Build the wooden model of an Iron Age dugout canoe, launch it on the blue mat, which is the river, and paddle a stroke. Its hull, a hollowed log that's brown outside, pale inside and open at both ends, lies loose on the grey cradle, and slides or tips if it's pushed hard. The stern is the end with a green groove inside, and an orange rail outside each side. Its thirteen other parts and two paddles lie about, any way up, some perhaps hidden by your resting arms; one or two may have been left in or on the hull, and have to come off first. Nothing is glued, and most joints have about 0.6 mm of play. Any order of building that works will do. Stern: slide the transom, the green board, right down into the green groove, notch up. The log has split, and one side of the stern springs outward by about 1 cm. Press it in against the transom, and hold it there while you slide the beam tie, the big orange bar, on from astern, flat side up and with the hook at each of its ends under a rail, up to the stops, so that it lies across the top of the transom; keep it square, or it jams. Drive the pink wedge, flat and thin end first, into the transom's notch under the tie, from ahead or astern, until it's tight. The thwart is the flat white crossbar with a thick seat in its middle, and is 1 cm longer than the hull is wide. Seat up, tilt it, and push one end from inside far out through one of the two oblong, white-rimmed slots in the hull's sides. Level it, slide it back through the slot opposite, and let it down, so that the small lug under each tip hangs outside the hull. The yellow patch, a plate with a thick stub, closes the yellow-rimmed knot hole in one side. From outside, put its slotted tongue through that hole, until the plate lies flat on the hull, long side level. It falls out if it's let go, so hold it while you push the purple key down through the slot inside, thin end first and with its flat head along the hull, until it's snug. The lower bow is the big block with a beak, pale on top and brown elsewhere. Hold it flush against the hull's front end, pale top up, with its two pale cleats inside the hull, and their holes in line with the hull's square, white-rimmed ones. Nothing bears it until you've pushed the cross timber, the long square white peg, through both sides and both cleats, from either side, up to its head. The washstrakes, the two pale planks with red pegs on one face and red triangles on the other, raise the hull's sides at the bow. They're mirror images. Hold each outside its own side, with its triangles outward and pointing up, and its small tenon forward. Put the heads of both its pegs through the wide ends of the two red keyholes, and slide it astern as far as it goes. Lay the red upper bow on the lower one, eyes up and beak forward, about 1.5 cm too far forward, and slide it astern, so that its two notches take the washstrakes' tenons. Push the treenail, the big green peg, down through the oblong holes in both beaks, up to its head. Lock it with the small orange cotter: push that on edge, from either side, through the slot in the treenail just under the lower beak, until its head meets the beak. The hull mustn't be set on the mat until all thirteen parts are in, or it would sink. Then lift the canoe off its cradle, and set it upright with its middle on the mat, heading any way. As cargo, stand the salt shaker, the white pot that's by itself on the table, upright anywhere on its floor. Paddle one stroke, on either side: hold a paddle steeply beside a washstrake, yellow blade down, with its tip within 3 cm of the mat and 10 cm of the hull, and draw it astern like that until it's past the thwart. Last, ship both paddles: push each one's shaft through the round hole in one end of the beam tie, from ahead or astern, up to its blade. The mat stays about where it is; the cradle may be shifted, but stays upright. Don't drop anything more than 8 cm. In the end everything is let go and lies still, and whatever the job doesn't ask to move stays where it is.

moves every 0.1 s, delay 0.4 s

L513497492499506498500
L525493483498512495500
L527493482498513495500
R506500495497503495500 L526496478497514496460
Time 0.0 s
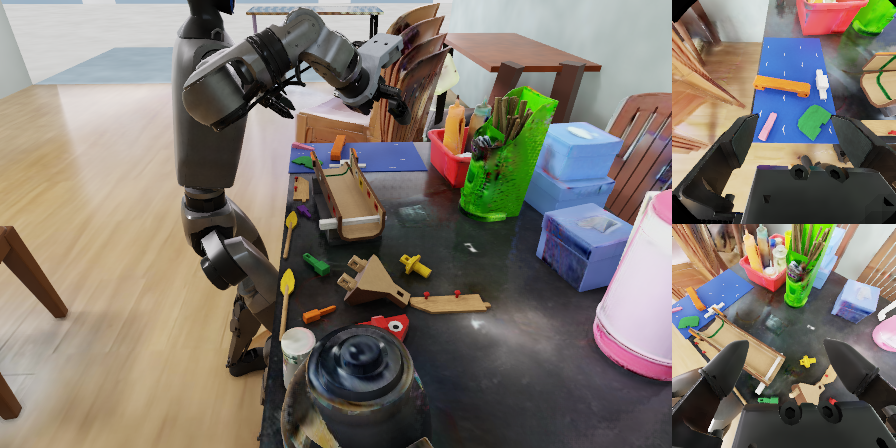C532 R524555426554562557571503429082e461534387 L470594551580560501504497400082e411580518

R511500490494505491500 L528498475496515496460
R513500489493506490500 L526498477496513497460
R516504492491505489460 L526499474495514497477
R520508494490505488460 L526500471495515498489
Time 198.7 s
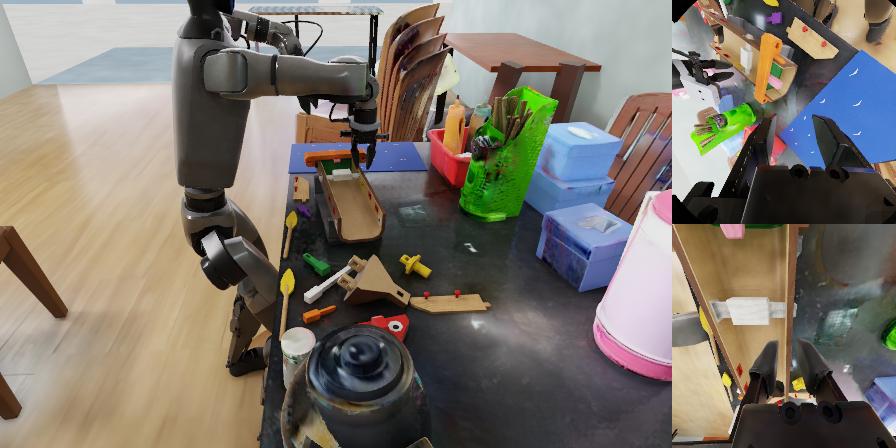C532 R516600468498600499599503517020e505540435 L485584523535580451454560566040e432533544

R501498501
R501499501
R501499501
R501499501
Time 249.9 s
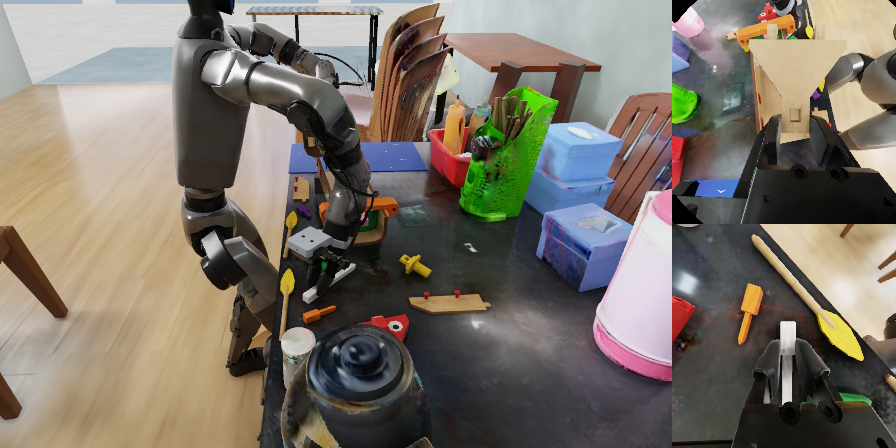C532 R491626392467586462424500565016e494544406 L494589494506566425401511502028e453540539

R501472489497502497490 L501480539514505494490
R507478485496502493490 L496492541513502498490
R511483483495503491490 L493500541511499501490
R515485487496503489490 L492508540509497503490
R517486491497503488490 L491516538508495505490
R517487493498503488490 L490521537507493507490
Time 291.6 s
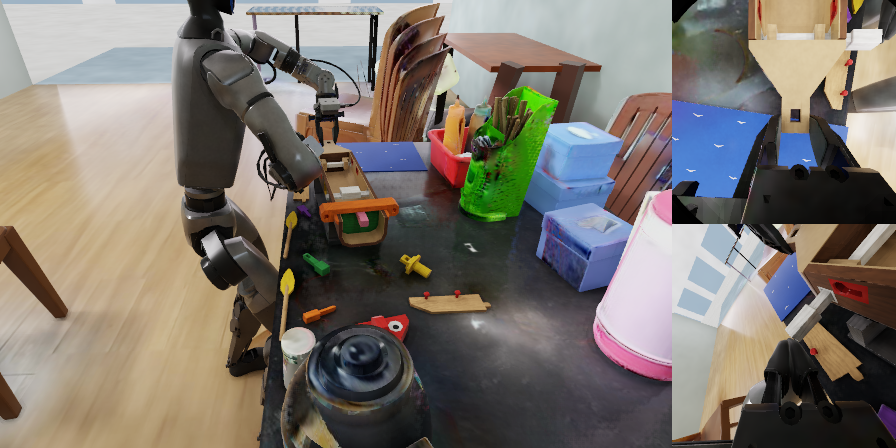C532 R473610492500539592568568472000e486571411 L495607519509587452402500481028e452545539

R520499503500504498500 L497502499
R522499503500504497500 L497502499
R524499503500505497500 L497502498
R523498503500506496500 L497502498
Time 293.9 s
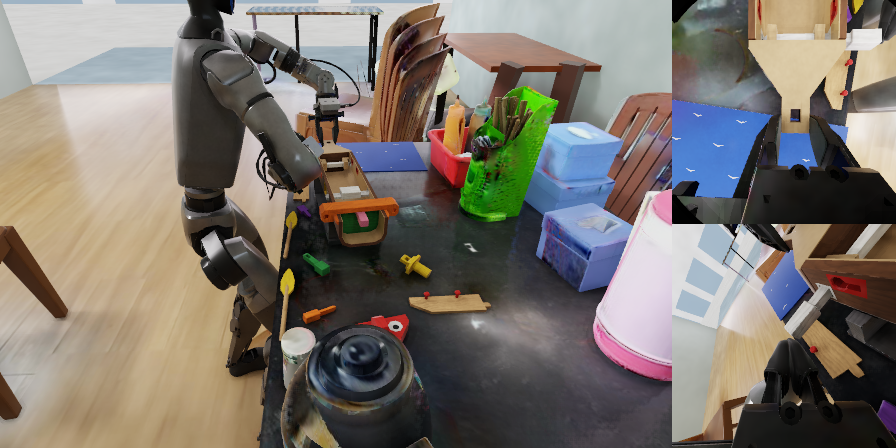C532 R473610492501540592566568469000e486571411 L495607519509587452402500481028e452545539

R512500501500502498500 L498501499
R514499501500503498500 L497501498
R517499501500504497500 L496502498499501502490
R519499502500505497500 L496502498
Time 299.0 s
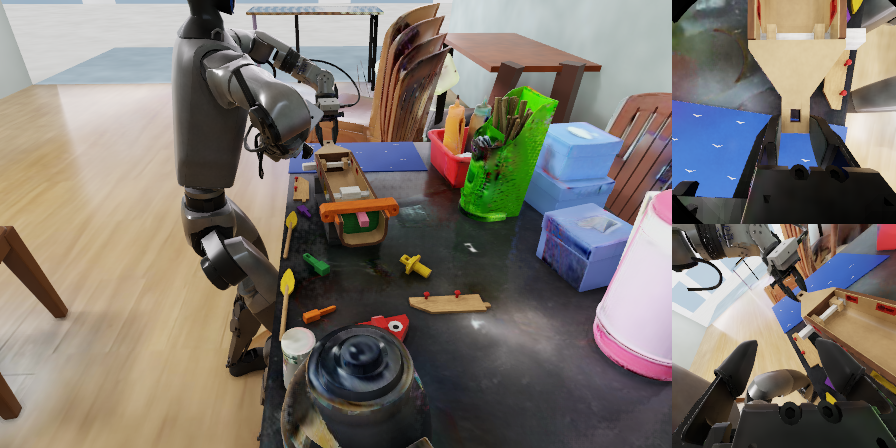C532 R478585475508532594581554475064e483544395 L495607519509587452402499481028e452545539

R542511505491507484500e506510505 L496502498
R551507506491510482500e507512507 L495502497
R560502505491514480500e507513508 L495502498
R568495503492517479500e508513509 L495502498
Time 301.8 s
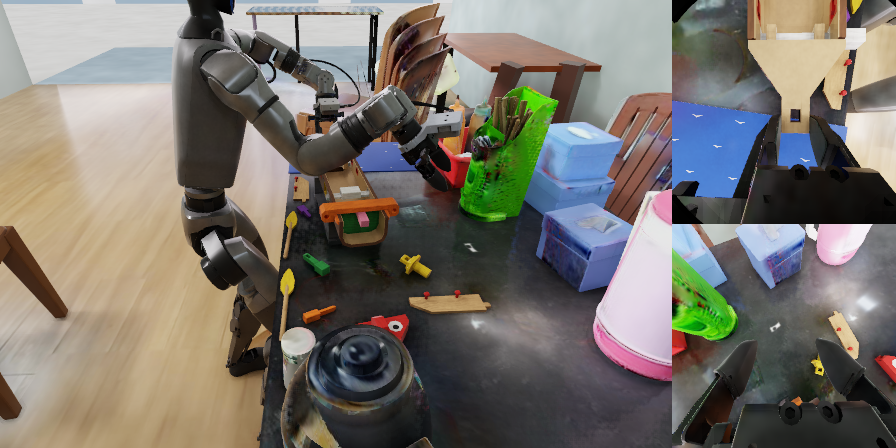C532 R554588427566574486469510406064e492572423 L495607519509587452402499481028e452545539

R502496504 L496502498
R502495504 L496502498
R503494504 L496502498
R503494504 L496502498
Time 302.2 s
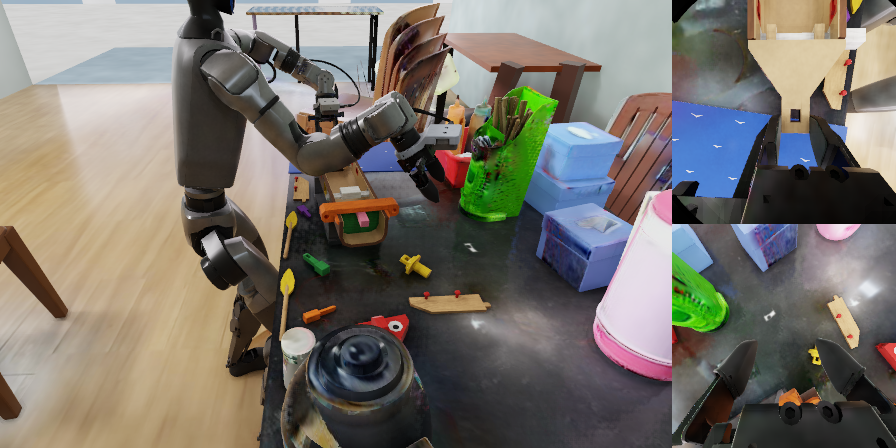C532 R551592425559580488466510406064e492572425 L495607519509587452402499481028e452545539

R503494504 L496502498
R503494504 L496502498
R503494504 L496502498
R503494504 L496502498
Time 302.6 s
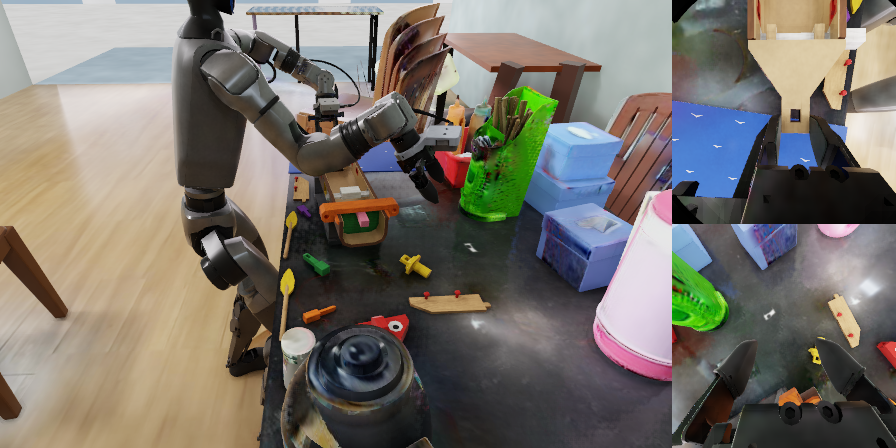C532 R551592425559580488466510406064e492572425 L495607519509587452402499481028e452545539

R502496503 L496502498
R501497502 L496502498
R501498501 L496502498
R501498501 L496502498
R501498501 L496502498
R501498500 L496502498
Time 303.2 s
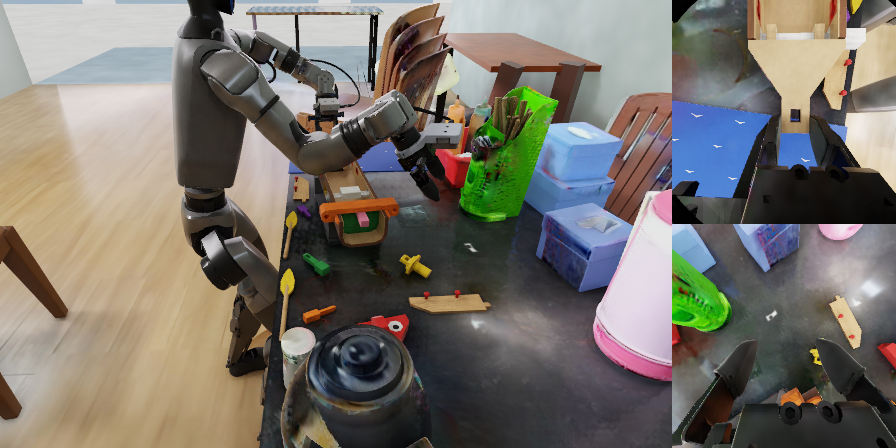C532 R551591426559580489467511406064e492572425 L495607519509587452402499481028e452545539

R501498500 L496502498
R501498500 L496502498
R501498500 L496502498
R501498500 L496502498
L496502498
L496502498
R494513496500500506500 L499500500500500501490
R487527493500501513500 L503497502501499499490
R488526494500501512500 L503497502
R486526489499502513500e496500487 L502498501501499499514
R483528483499503515500e496498483 L502498501501500499514
R486523487500502513500 L503498502501500499512
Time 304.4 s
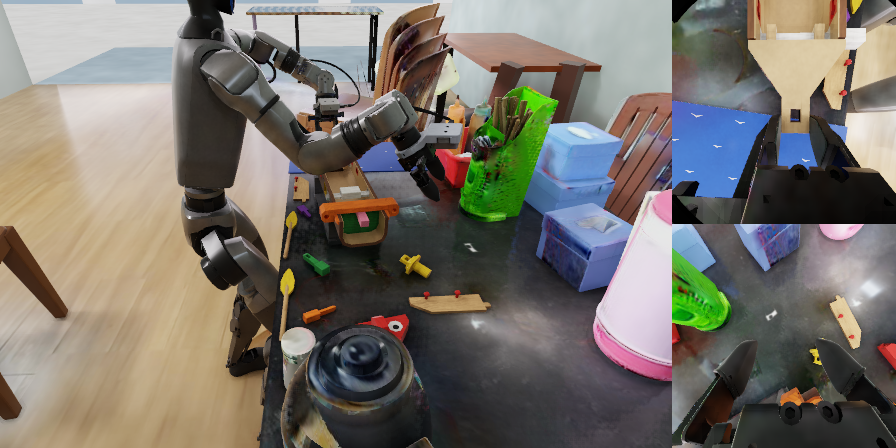C532 R551593426557581489467510406064e492572425 L495607519509587452402499481028e452545539

R486523487502506512500 L506489510501497497500
R484523481503510512500 L505480515501497497500
R483526478505514513500 L505473518501497497500
R483526480506516512500 L506470517501497496500
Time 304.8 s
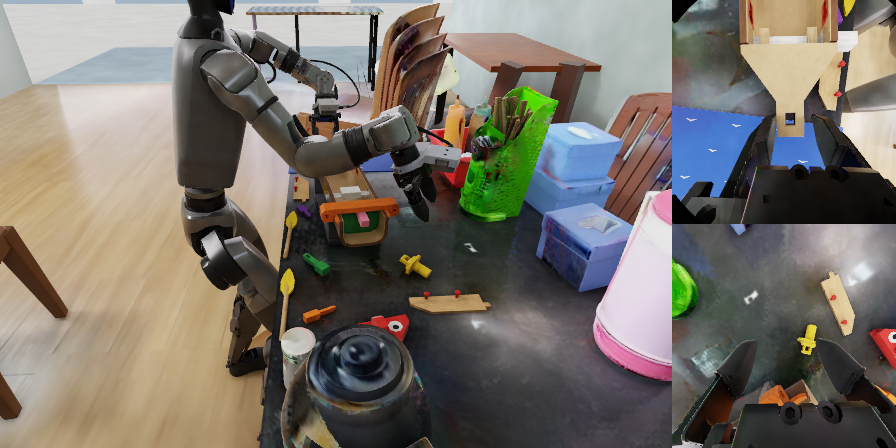C532 R546601421543589485464502407064e491572421 L493607517505587451401497484040e452545539

R486523486505516509500 L501477498499494495500
R487521490505515507500 L496483479497491495500
R489518492504513506500 L492488466495489495500
R492513496503508504500 L490492463495490495487
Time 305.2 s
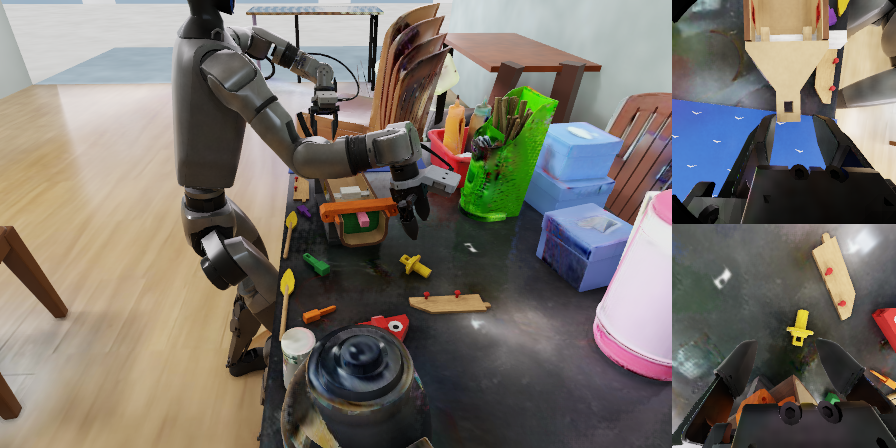C532 R541609416529595486455501411064e491571419 L492602521504587452401496484041e450543541

R495508498501504502500 L488496464496490495487
R497504498 L488498464496490495493
R497503498 L487502466496490496500e489506503
R498502498 L486505466497490496500e492510502
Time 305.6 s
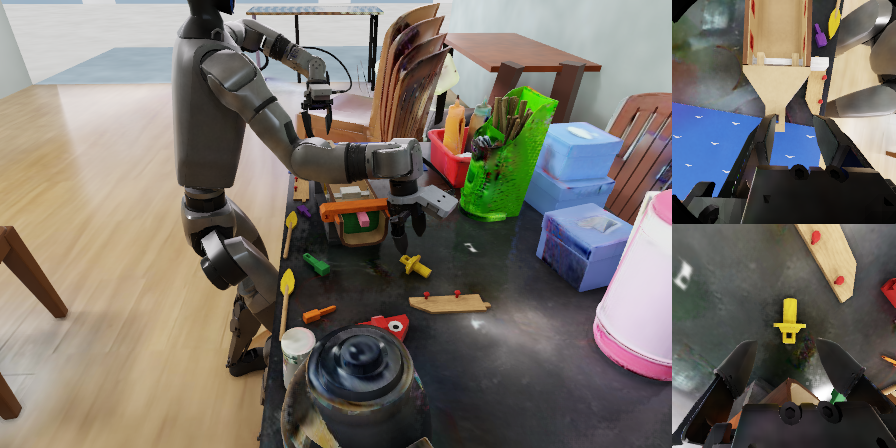C532 R537615413519597487441501419064e490571418 L488597514509585448403497478038e445539542

R498502499 L489504467497490495500
R498502499 L491505468498490494500
R498502499 L490511468497490496500
R498502499 L490514468498491496500
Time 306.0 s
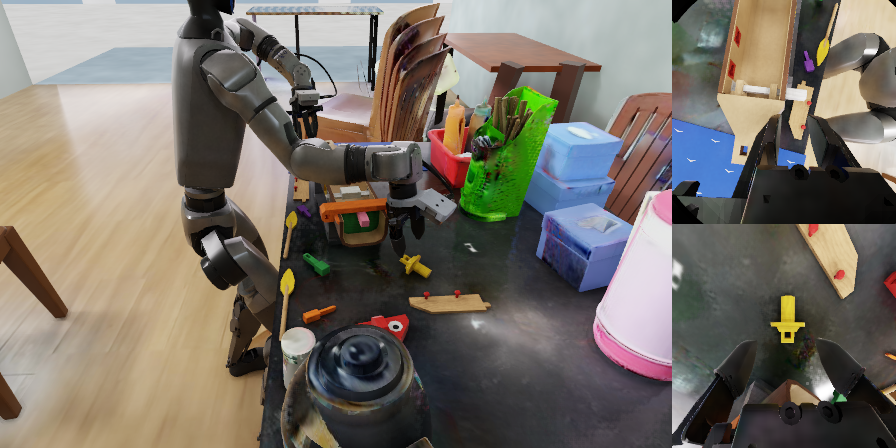C532 R537616413518598488440501420064e490572418 L481598500515581443405496469029e441539543

R498502498 L493520471498491496500
R498502498 L496524474498491496500
R498502498 L499526479499491496500
R498502498 L504518490501493496500
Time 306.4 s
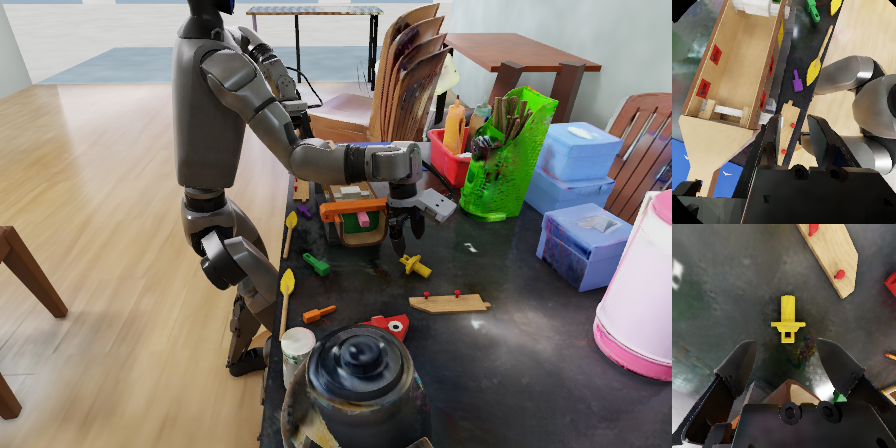C532 R537616413518598488440501420064e490572418 L476601487523577440408497461029e441545543

R498502498 L508517497502494496500
R498502499 L510518501502495496500
R499502499 L510519500501496497500
L510516502502496497500
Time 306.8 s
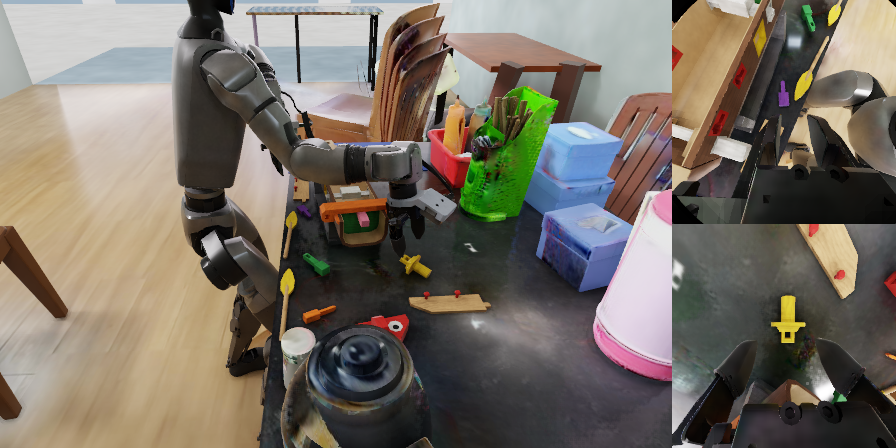C532 R537616413518598488440501420064e490572418 L472608476527573438411495455029e445555540

L509513502502496497500e496512495
L507511502502497497500e496511496
L509509503502497497500
L509508503502498497500
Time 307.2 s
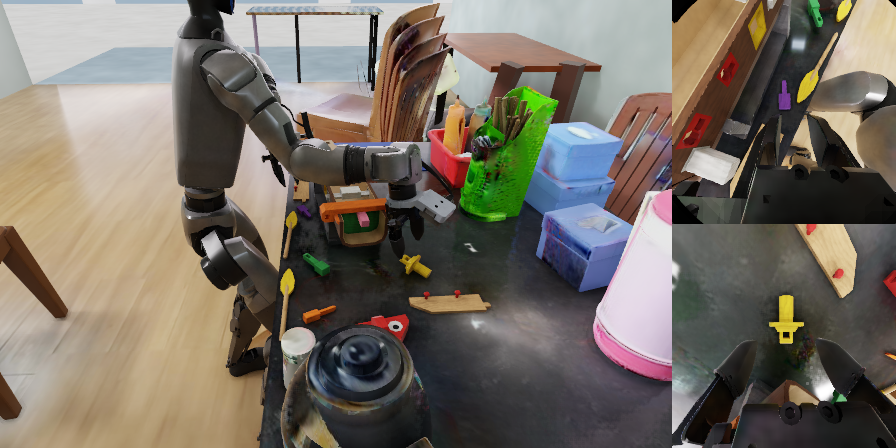C532 R536616413518598488439501420064e490572418 L474614474531573438412496452029e446560538

L507508502501497497500
L506508502501497497500
L505505503502498497500
L505503504502499498500
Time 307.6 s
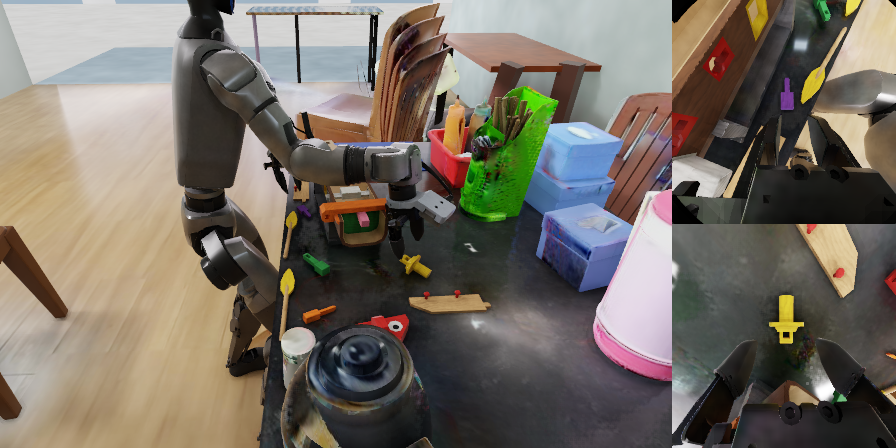C532 R536617413518598488439501421064e490572418 L475618473532572439413496450029e445564536

L503501504502499498500
L504501504502499498500
L503500503502498498500
L503501503502498498500
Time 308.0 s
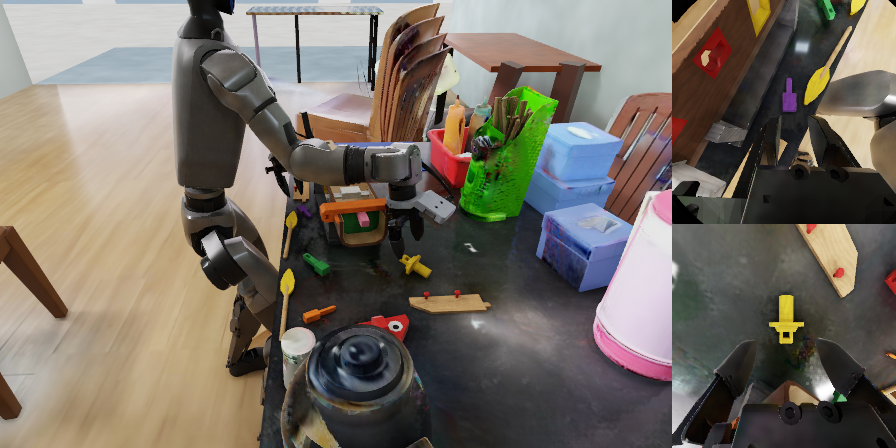C532 R536617413518598488439501421064e490572418 L476620472533571438414497449029e445565535

L503500503502498498500
L503500503
L503501504502499498500
L503501504502499499500
L503501504502499498500
L503501504502498498500
L503500504502498498500
L503500504503498498500
L503501504502499498500
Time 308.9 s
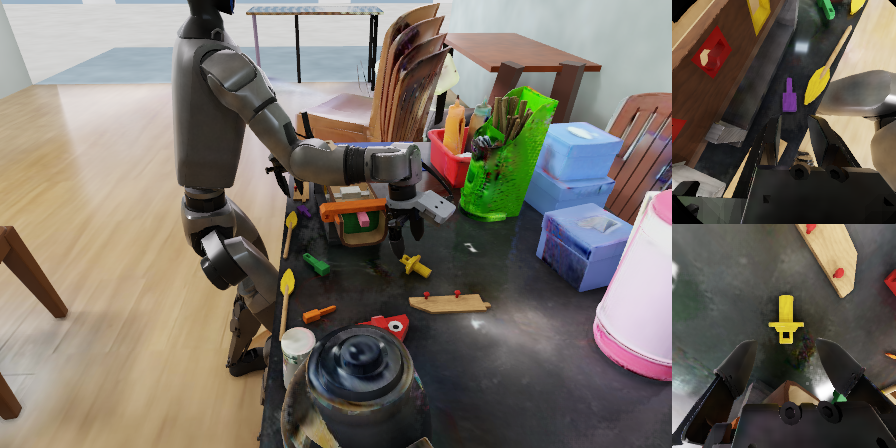C532 R536617413518598487439501421064e490572418 L476620472533571438414496449029e445565535

L503501504502498499500
L503501504502498498500
L503501504502498498500
L503501504502499498500
L503500504
L503501504502498498500
